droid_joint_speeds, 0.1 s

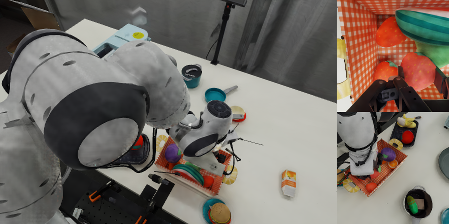R joints -15 20 -10 -137 7 158 -31, 446 -222 79, -1 -2 -100, -1 100 -2, 45. Camera 72 -255 871, 53 28 -80, 47 -89 0

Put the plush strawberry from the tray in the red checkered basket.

[-0.05, 0.09, 0.05, 0.02, 0.02, 0.07, -0.03, 0.95]
